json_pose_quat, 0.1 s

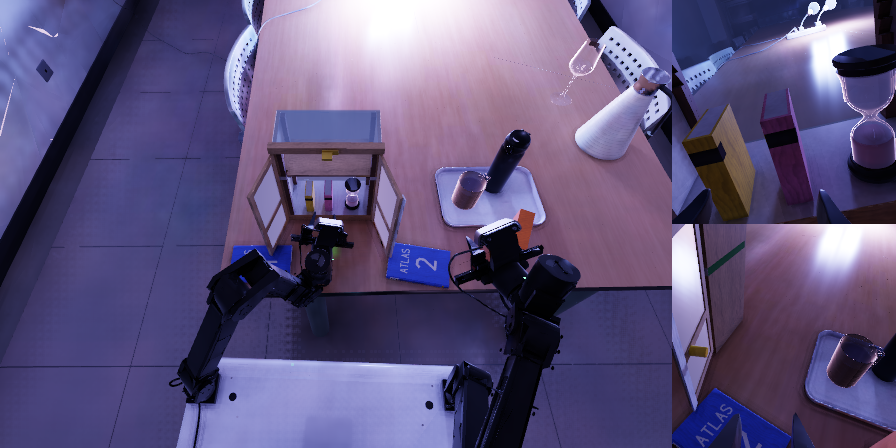R 259 -301 297, 90 27 -35, 34 -93 13, 23. L 432 28 91, 100 0 1, 1 -96 -27, 51. Camera -100 -38 962, 51 3 -86, 3 -100 -2
{"right": {"position": [0.259, -0.301, 0.297], "rotation": [0.043, -0.802, -0.179, -0.568], "gripper": 0.023}, "left": {"position": [0.432, 0.028, 0.091], "rotation": [0.099, -0.695, 0.095, -0.705], "gripper": 0.051}}

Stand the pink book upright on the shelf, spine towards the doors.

{"right": {"position": [0.257, -0.301, 0.290], "rotation": [0.106, -0.804, -0.156, -0.564], "gripper": 0.024}, "left": {"position": [0.430, 0.024, 0.082], "rotation": [0.061, -0.700, 0.044, -0.710], "gripper": 0.052}}
